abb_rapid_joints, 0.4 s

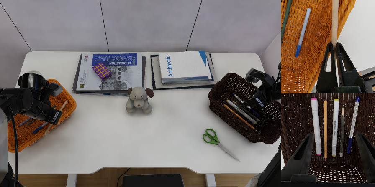R joints -21 124 -98 55 19 -64, 385 -430 130, 27 25 -93, 68 -73 0, 64. L joints 3 108 -69 40 -7 25, 321 321 123, 21 -10 -97, -41 -91 1, 7. Camera -1 19 873, 49 -2 -87, -2 -100 2
T_ROB_R: MoveAbsJ [-21.5,124.1,-98.1,55.4,19.2,-63.6], vmax, fine, tool0;
T_ROB_R: g_MoveTo 64.2;
T_ROB_L: MoveAbsJ [2.6,107.7,-68.6,40.0,-6.8,24.6], vmax, fine, tool0;
T_ROB_L: g_MoveTo 6.5;

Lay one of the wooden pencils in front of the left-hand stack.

T_ROB_R: g_MoveTo 65.2;
T_ROB_L: MoveAbsJ [-24.2,107.6,-59.3,29.7,4.3,-24.6], vmax, fine, tool0;
T_ROB_L: g_MoveTo 0.0;
